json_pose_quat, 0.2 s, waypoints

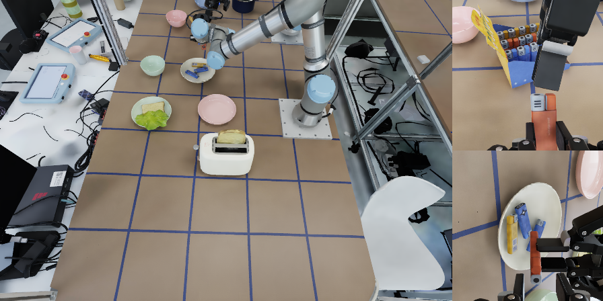R 548 -81 176, 26 68 -69, 0 71 70, 33. L 550 -32 142, 0 -70 -71, -100 0 0, 24. Camera 456 1138 999, -4 -49 -87, -100 -1 5
{"right": {"position": [0.548, -0.081, 0.176], "rotation": [0.120, 0.049, 0.917, 0.377], "gripper": 0.033}, "left": {"position": [0.550, -0.032, 0.142], "rotation": [0.270, 0.654, -0.654, 0.269], "gripper": 0.024}}

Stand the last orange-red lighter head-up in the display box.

{"right": {"rotation": [0.120, 0.050, 0.917, 0.378], "gripper": 0.034}, "left": {"position": [0.551, -0.032, 0.144], "rotation": [0.269, 0.654, -0.653, 0.271], "gripper": 0.000}}
